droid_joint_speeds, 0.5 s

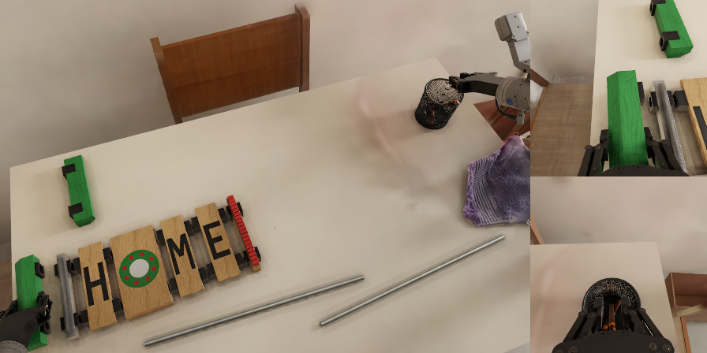R joints 66 67 -83 -47 81 17 20, 607 -608 150, 82 -1 -57, -1 -100 0, 22. L joints -51 82 92 -112 -90 -3 32, 455 364 48, 79 2 -61, 3 -100 0, 40. Camera 121 20 811, 50 -18 -85, -33 -94 0

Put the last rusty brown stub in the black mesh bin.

[0.00, 0.00, 0.00, 0.00, 0.00, 0.00, 0.00, 0.70, 0.05, -0.07, 0.03, 0.09, 0.03, -0.07, -0.02, 1.00]
